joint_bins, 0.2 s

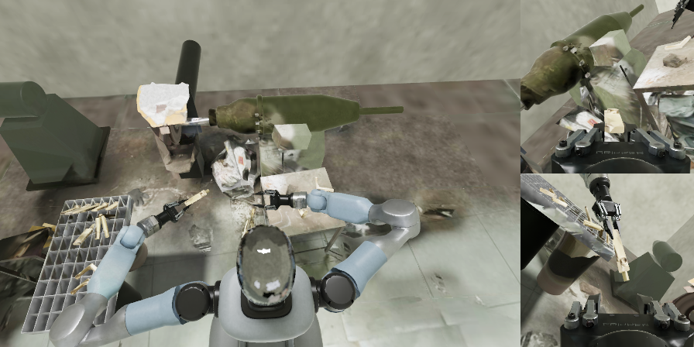R joints -145 -37 86 102 33 31 -3, 464 25 205, 20 95 -24, 77 0 64, 49. L joints 132 -13 -84 -107 -44 -15 29, 466 330 208, 69 -62 -38, -72 -54 -44, 24. Camera -150 13 1352, 55 -2 -83, -5 -100 -1

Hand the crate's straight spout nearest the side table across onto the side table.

128 128 128 128 128 128 128 122 128 151 136 130 138 103 124 0
